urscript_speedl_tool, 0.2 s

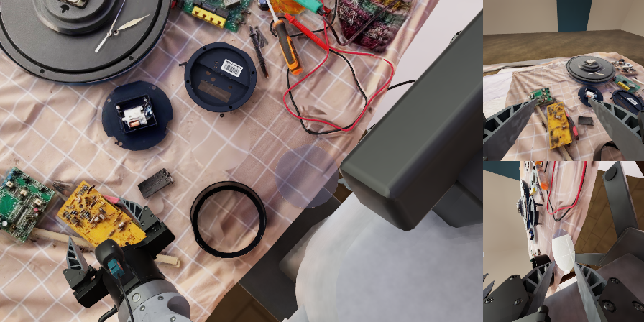R 173 1102 133, -78 57 25, 55 82 -18, 30. L -189 930 59, -52 57 64, 77 0 63, 83. Camera 1139, 0 99 15, 100 0 0

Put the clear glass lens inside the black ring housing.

speedl(in_tool([0.000, 0.030, 0.038, 0.02, 0.00, 0.01]), a=5) # right
rq_move(161) # right
speedl(in_tool([0.000, 0.000, 0.000, 0.00, 0.00, 0.00]), a=5) # left
rq_move(0) # left
